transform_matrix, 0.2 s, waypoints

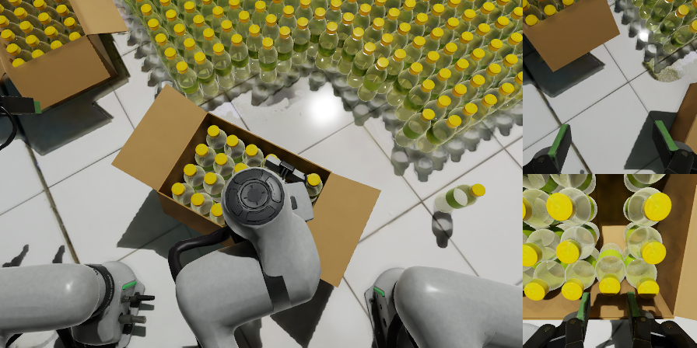R 148 -21 218, 3 2 -100, -45 -89 -3, 45. L 343 445 370, 44 -2 -90, 3 -100 4, 90. Camera 57 -47 925, 28 3 -96, 2 -100 -3
right matrix: 0.890 -0.454 0.032 0.148 -0.455 -0.890 0.020 -0.021 0.019 -0.032 -0.999 0.218; gripper: 0.045
left matrix: 0.897 0.034 0.440 0.343 0.047 -0.999 -0.019 0.445 0.439 0.038 -0.898 0.370; gripper: 0.090

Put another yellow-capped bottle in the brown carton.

right matrix: 0.891 -0.455 -0.008 0.207 -0.455 -0.891 -0.002 -0.067 -0.007 0.006 -1.000 0.245
